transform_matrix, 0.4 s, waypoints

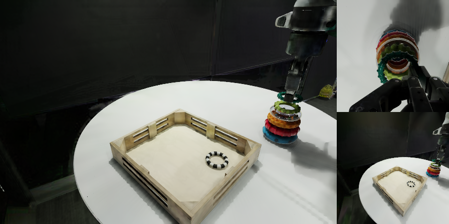R 525 32 150, 0 0 -100, -39 92 0, 11. Camera 281 549 376, 77 -42 -49, -50 -86 -4
matrix: -0.923 -0.386 0.000 0.525 -0.386 0.923 -0.002 0.032 0.001 -0.002 -1.000 0.150; gripper: 0.011

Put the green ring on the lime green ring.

matrix: -0.921 -0.390 -0.005 0.525 -0.390 0.921 -0.004 0.032 0.006 -0.001 -1.000 0.136; gripper: 0.000
